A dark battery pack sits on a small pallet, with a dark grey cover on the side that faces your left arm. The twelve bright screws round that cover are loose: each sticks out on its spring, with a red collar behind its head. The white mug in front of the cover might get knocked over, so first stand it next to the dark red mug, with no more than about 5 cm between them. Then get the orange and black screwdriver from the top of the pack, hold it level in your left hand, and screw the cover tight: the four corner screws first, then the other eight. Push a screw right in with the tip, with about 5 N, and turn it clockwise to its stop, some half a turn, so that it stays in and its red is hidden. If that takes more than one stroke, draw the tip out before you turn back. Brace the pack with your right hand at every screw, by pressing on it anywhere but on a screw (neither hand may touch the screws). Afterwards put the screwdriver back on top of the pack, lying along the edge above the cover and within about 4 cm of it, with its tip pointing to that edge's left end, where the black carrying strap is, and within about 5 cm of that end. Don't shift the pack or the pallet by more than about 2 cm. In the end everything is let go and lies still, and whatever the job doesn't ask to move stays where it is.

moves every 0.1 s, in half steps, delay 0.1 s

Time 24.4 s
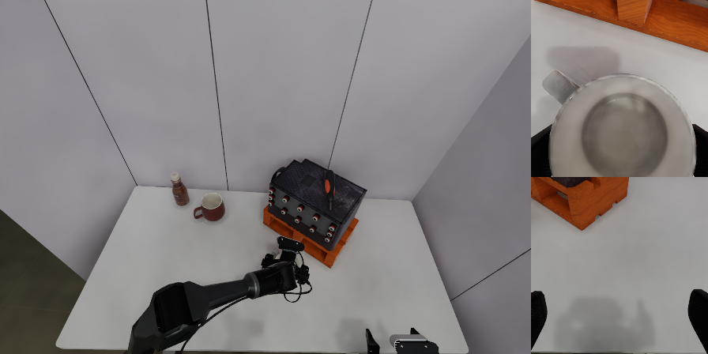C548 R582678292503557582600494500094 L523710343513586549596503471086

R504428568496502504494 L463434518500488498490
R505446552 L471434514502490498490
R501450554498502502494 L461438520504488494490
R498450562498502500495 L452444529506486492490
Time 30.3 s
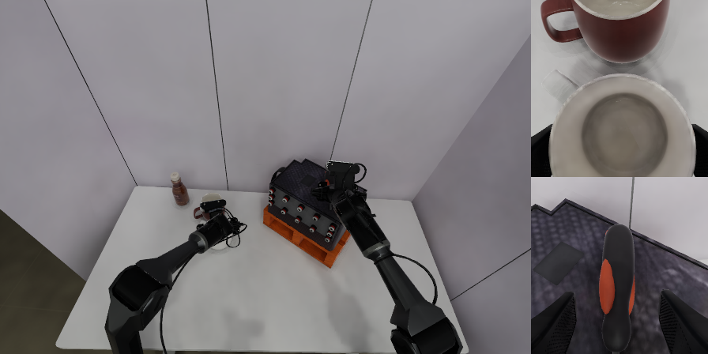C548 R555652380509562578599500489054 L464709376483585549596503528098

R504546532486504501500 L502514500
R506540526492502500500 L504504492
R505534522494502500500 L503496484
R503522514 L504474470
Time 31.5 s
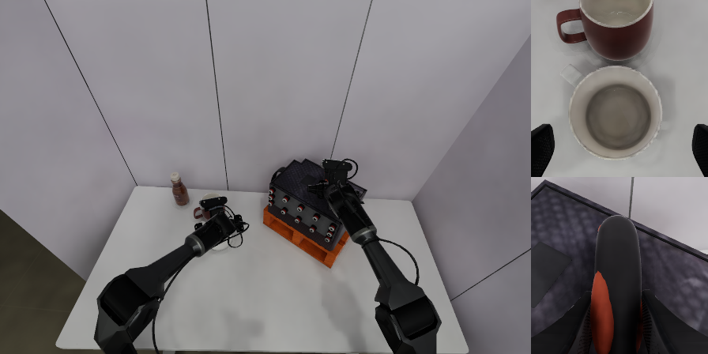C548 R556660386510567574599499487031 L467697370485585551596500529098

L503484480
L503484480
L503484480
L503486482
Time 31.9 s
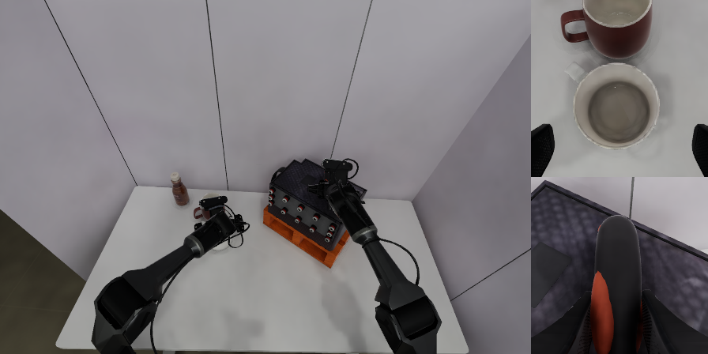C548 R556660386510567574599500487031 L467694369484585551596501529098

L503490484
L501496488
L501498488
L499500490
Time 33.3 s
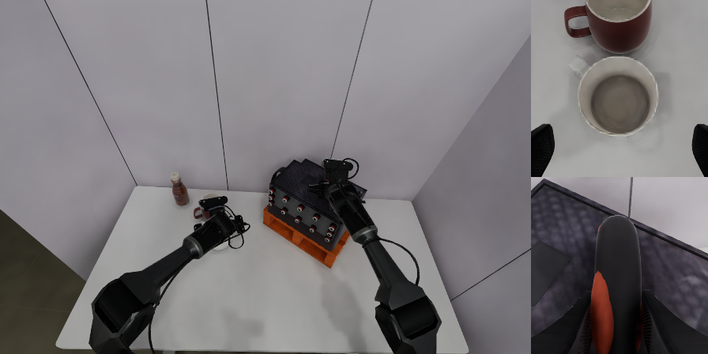C548 R556658385511568573599499486031 L468692367487584552597499526098

R479428481514482493490 L533494516533524486495
R464432474521472489490 L541490514537528482494
R458438468527466486490 L547486511537530480500
R454450467531462484490 L550484503533534478494
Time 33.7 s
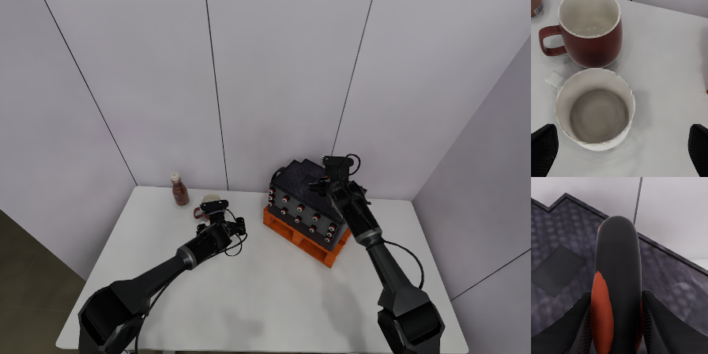C548 R553651381505563578600495497031 L473691368500575566598488513091

R454460469533462482490 L554482497531536478500
R458468466533462480490 L555480487527538476495
R460470464535462480490 L557480481525538474500
R462474460535462478490 L556480471523540475495
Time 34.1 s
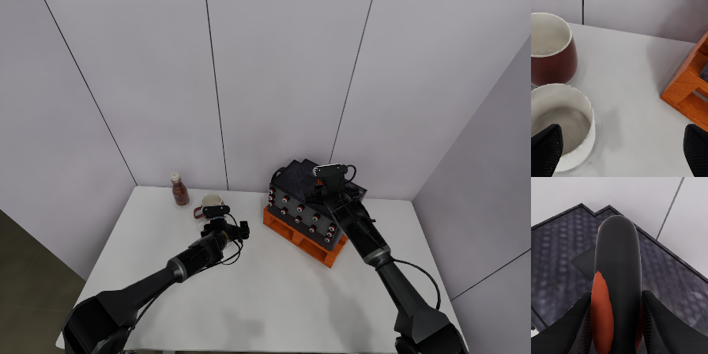C548 R547648375494552585598485516031 L481688367522563574597476491085

R461476458535462478490 L556480465521542475500
R461482454535462478490 L553480455517544475494
R459486452533462478490 L551480449515544475500
R459492448533460478490 L546480439511544475495
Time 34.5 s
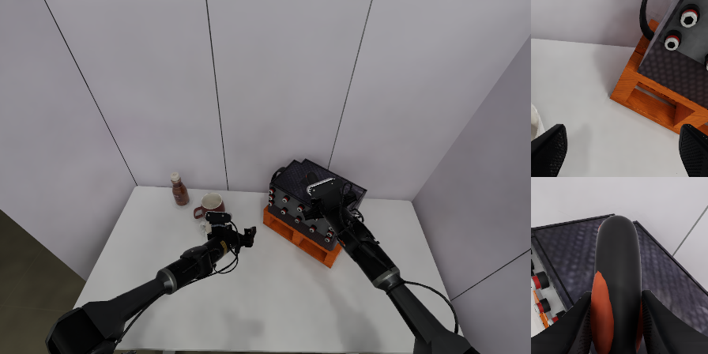C548 R542648368482540590590470531031 L490683361547550572588465467077

R461496446533460478490 L542480433511544475500
R460502442533460478490 L538482426509546477495
R460506440533460478490 L535482420507548480500
R460512436531460478490 L531484412503548480494
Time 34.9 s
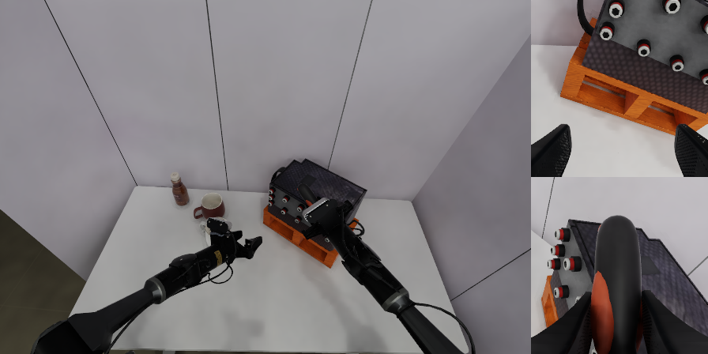C548 R538651360469530590578453543031 L496679350569539561572457446072

R460516432531460478490 L526486406501550480500
R469508452521470487490 L516494433499534486500
R471512450521472489490 L512494429497534488500
R470520442521470487490 L507494421495536488500
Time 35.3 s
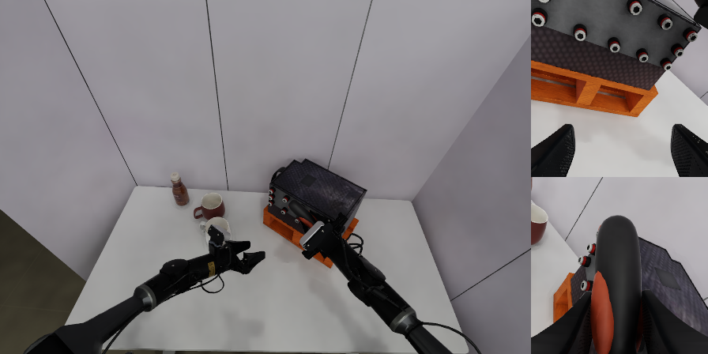C548 R533654351455524586564441550031 L500676339584531545555453431068

R475516451519474489490 L504498434493530490500
R477520447517474489490 L500498426493534490493
R476524441519472491490 L495498418493538490493
R479520447516476493490 L496500426492532492500
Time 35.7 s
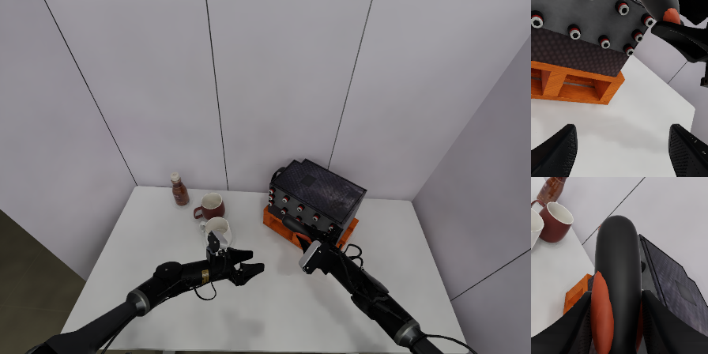C548 R529660342444521580549431553031 L500673326593526527537449422061

R479526443517472489490 L491500420492534494500
R478530437517470489490 L487500415490536495500
R478526441515472491490 L485502423490534495500
R478532435515470491490 L491504446490522497500
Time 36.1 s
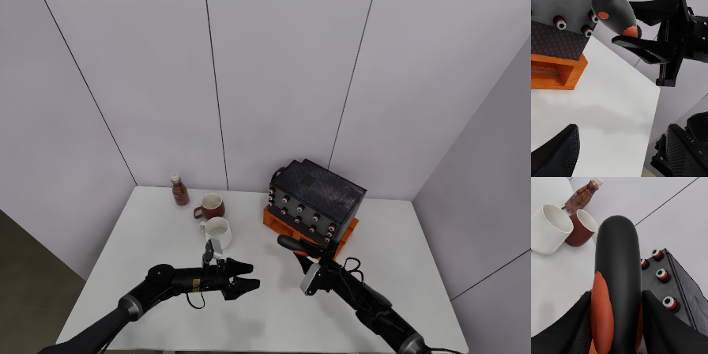C548 R527666334435521574537424554031 L499672316597523512523446419061

R482532433515470491490 L494506472492512498500
R482534433513470491490 L497508486494504500500
R485520453510480495490 L498510492494502500500
R488514461508482498490 L498510492494502500500
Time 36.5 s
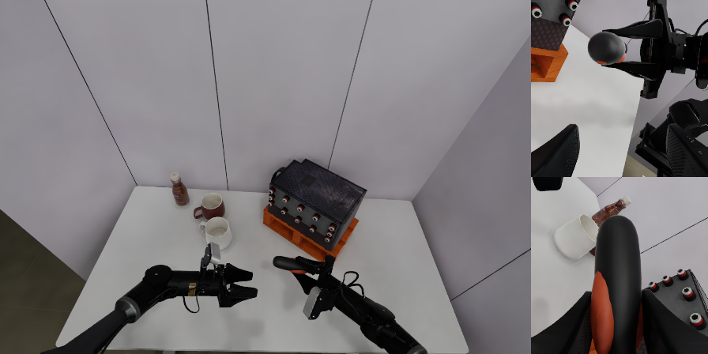C548 R525672325427521565524419553031 L498672314597523508519446418061

R490512463506484500490 L498510492494502500500
R490514461506484500490 L498508494
R492514462506486500490 L498504496
R492510470504488500490
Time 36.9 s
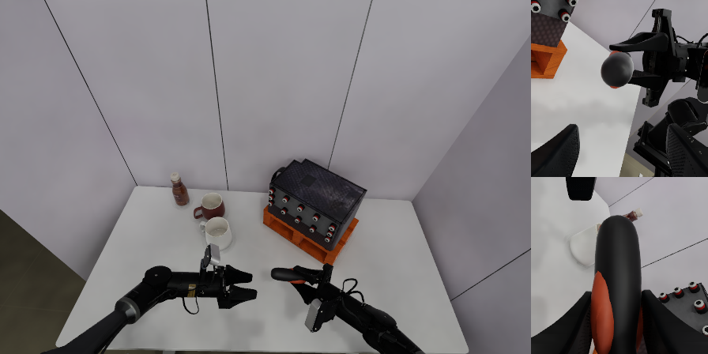C548 R524675320423521561519417552031 L498672313597523507519444419061

R492508474504490500490
R495506476502490502490
R495506476502490502490
R493506476502490502490
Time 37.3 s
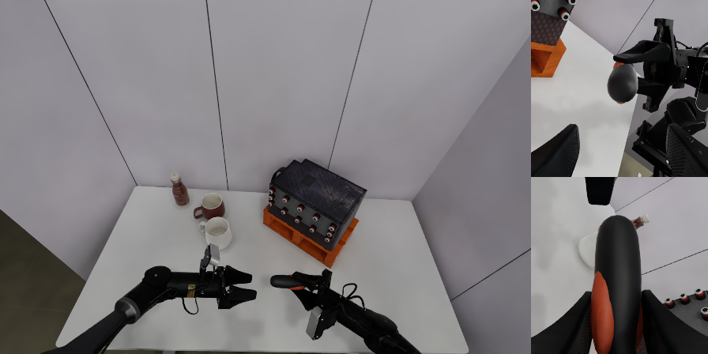C548 R524677317421521558515415551031 L498673312597523507519444419061

R493504478502490502490
R495502484502494502490
R495498488500494504490
R497496490
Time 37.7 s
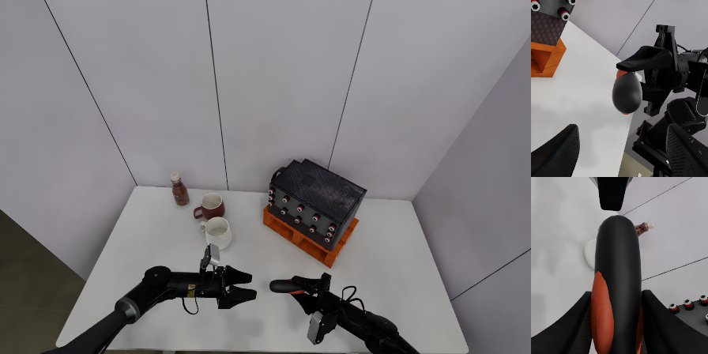C548 R524678316420521556513415551031 L498673313597523507519444419061

R495496490
R496496492
R498498494
R498498496
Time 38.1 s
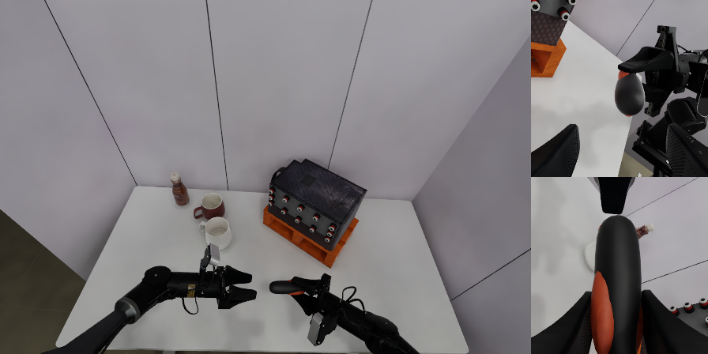C548 R523677315419520555513415551031 L498673313597523507519444419061

hold
hold
hold
L516498499500500498495
L530498498500498496495
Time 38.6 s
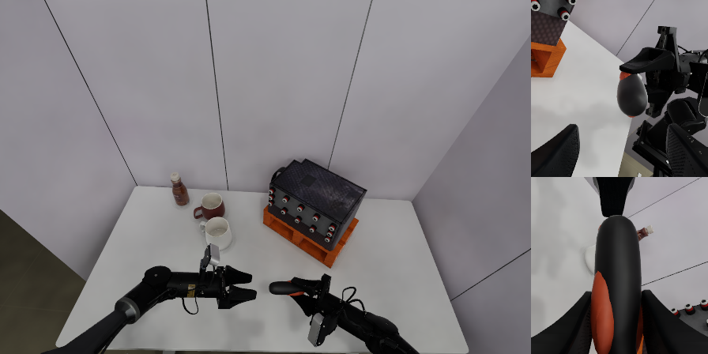C548 R523677315419520555514415551031 L498673312597523506519444420059

L552498499502496494500
L564496504502492492500
L565500508502492494500
L559502512502492498500
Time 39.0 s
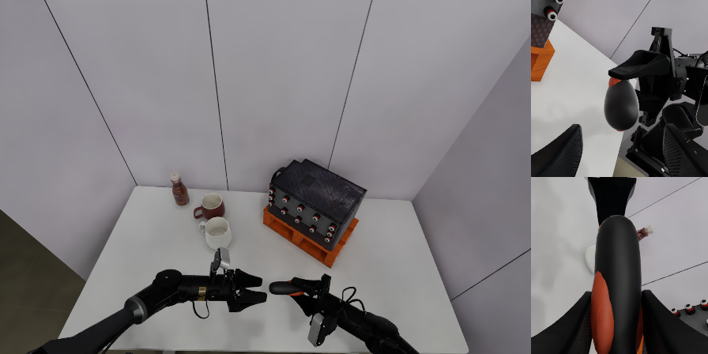C548 R523677315419520555514415551031 L508674311598520507517442421057

L539498514504494500500
L535496514506496500500
L533496514
L535496512
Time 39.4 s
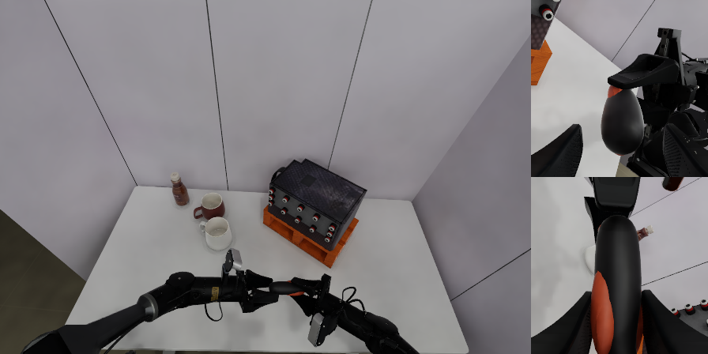C548 R523677315419520555514415551031 L513675311598520507518442420057

L525494511
L521492509
L521494509
L523494509
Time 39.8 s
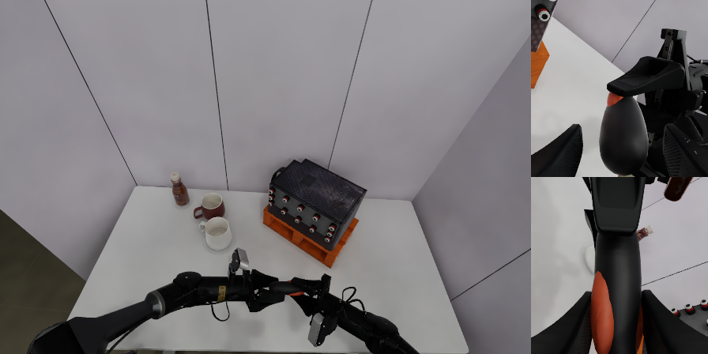C548 R523677315419520555514415551031 L516675312598520508518443420057

L523494509
L523494509
L521494509
L515492509
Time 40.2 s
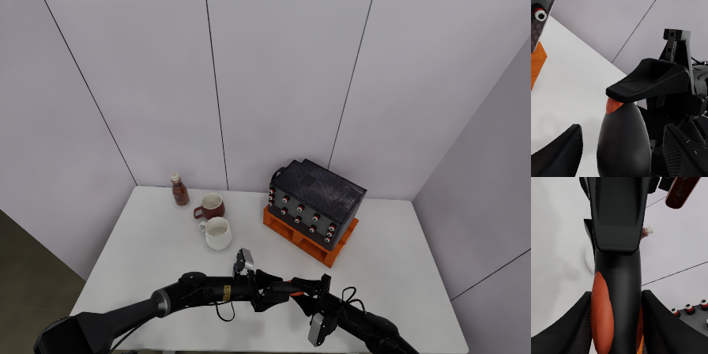C548 R523677315419520555514415551031 L519676312598520508518443420057

L510492507
L506490506502498498460
L506492506502498498460
L506492506504498498460
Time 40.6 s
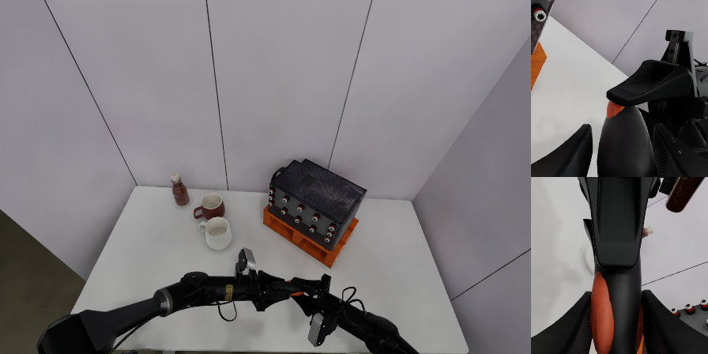C548 R523677315419520555514415551031 L520676312598520508518443420032

L504492508504498500468
L504492506502498500468
L502494506502498500468
L502494504
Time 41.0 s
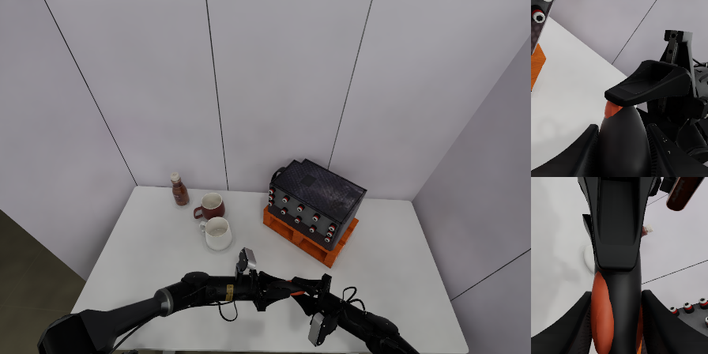C548 R523677315419520555514415551031 L520676313598520508518443420032

L502494504
L500494504
L500494502
L500496502
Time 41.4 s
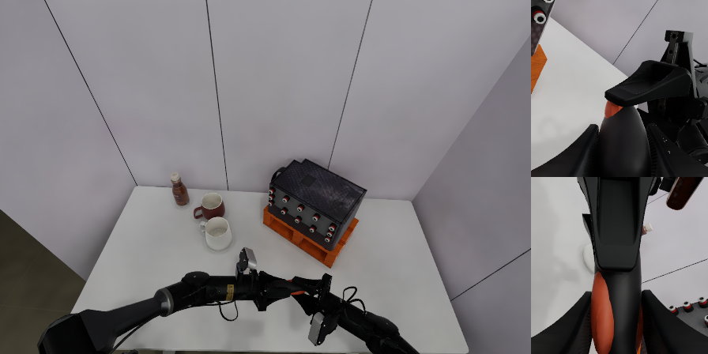C548 R524677315419520556515415551031 L520675313597521509519443420032

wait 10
R498500498500500500530
R498500498500500500530
R500500498502500498525
R508502508504504498506 L498508494
R511502509502506496500 L498510494
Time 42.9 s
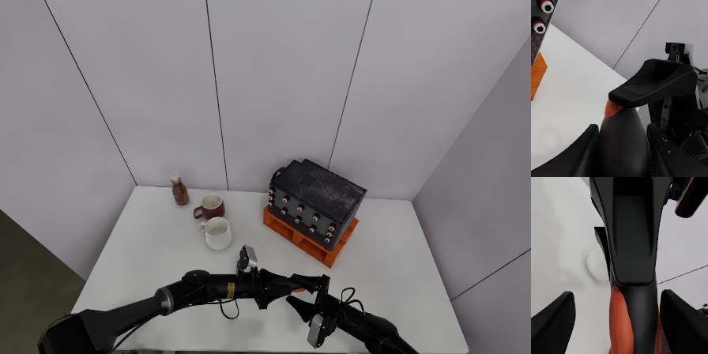C548 R522677314418519553514416552059 L521674314598519509519445419032

R508502508502504496500 L498510494
R508502508 L498510494
R522500497 L498508496
R529496486 L498506496
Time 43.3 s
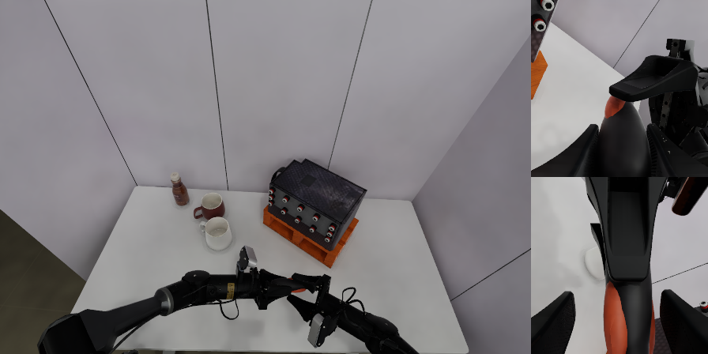C548 R524676315419519556515415551059 L520675314598520509519444419032

R531496478
R517500479
R513502479
R513502481
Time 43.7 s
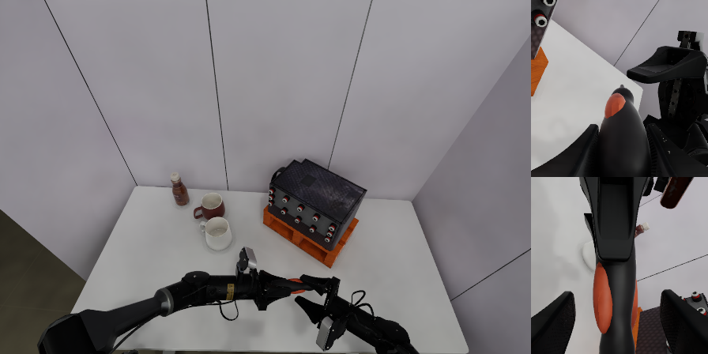C548 R528675312420519556515415550059 L520675313597520509519444419032

R515500483
R513502483
R511502483
R511502483
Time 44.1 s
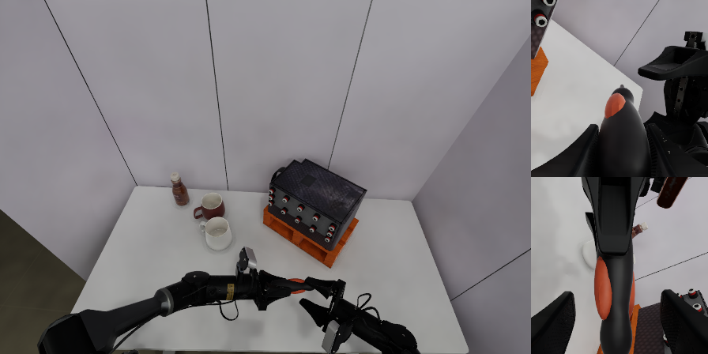C548 R531674310419518556515414549059 L520675313597520509519444419032

R509502483
R505504488
R502504492
R500506494
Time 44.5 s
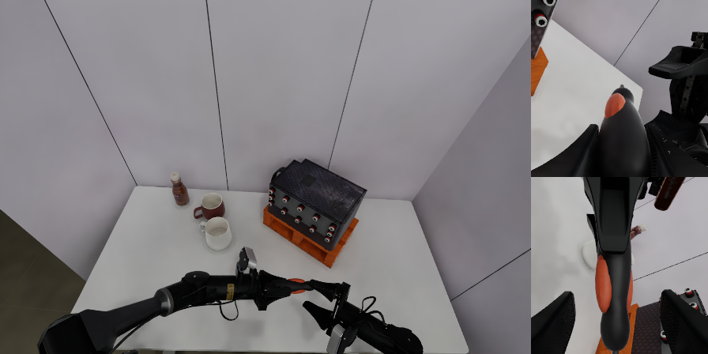C548 R532673309419518556515414549059 L520675313597520509519444419032

R498504496
R498504496
R498504496
R498504496
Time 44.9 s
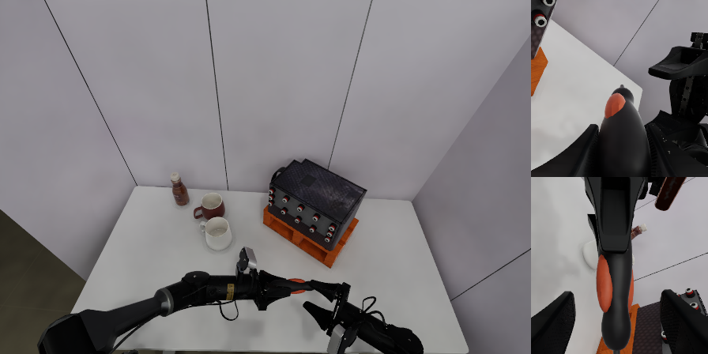C548 R532674309419518556515415550059 L520675313598520509519444419032

R498504496
hold
hold
hold
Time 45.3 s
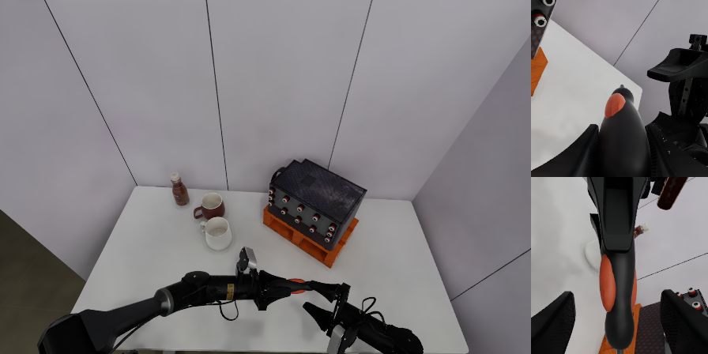C548 R532674309419519556515415550059 L520675313598520509519444419032

hold
R505480518504506506500 L483502513494494494490
R508462536507512510500 L466506526487490491490
R515442555507520514495 L458502535481484487490
R520432569507526516495 L462494536481482485490
R525428575507528516500 L466488534481482483490
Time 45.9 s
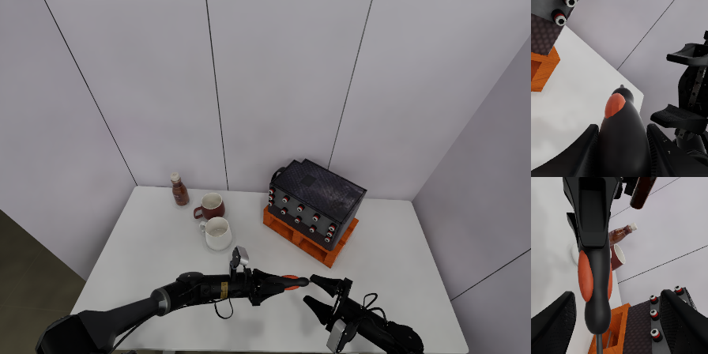C548 R533667314422513561523414547055 L515677317598516514521436426032

R520448559505522512500 L475490526485486487490
R522450559503522512495 L481488523485486487490
R526446563501524514495 L485484525483484487490
R530438570501528518500 L484480529481482485490
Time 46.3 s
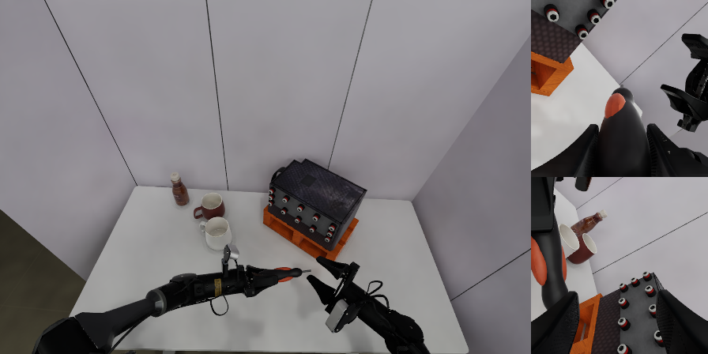C548 R537658324430505571536416541051 L511675322597511522523426436032

R523452555501522514500 L487484523485486489490
R525456557499524514495 L485486525483486489490
R530452564497526514495 L484486529481484487490
R534446570495530516500 L482484533479480487490
